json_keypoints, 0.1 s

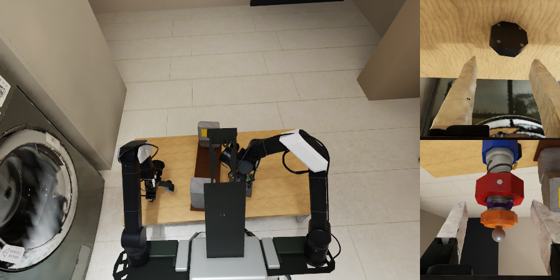R 290 -97 543, 52 -13 -84, 19 98 -4, 59. L 254 355 322, 0 26 -97, -100 -4 -1, 52. Camera -189 39 1439, 56 1 -83, -3 -100 -3
{"right": {"points": [227.9, -80.8, 644.5, 282.4, -135.7, 544.5, 297.8, -57.8, 541.7]}, "left": {"points": [253.1, 323.7, 437.7, 217.5, 353.1, 321.2, 289.5, 356.0, 322.2]}}

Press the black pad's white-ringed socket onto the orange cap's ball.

{"right": {"points": [228.0, -80.9, 644.4, 282.5, -136.0, 544.5, 298.0, -57.8, 541.6]}, "left": {"points": [252.2, 323.8, 436.4, 215.9, 353.1, 320.0, 288.6, 355.8, 320.7]}}
